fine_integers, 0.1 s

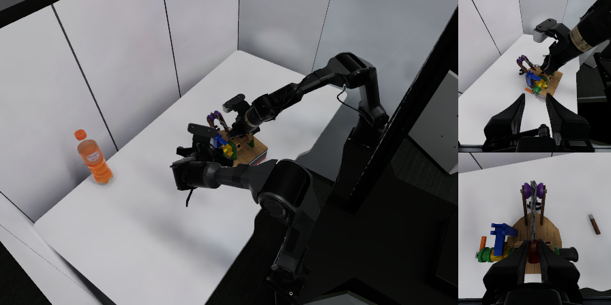R 355 9 143, 50 -11 -86, -23 -97 -1, 17. L 341 165 210, 26 -77 -58, -95 -32 -1, 39. Camera -38 620 937, 36 -51 -78, -82 -57 0
35454,926,14317,29573,-3460,8219,1707,34104,16503,20975,19474,-14040,10093,3883

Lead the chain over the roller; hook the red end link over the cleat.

35532,789,14365,29472,-3561,8191,415,34110,16502,20984,19467,-14061,10113,3954
